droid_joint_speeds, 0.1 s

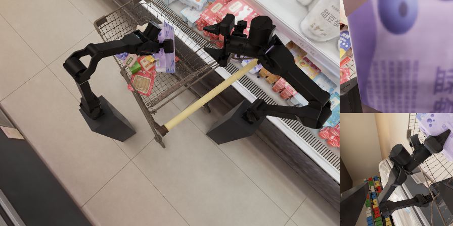R joints -5 61 67 -26 -17 93, 203 -112 552, 41 85 -32, -28 -22 -94, 86. L joints 8 105 71 -19 2 -44, 326 62 285, 40 -45 -80, -13 -89 43, 60. Camera -225 16 1149, 24 0 -97, 3 -100 1

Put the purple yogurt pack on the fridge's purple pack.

[0.00, 0.00, 0.00, 0.00, 0.00, 0.00, 0.00, -0.12, -0.33, -0.25, 0.53, -0.05, -0.78, 0.44]
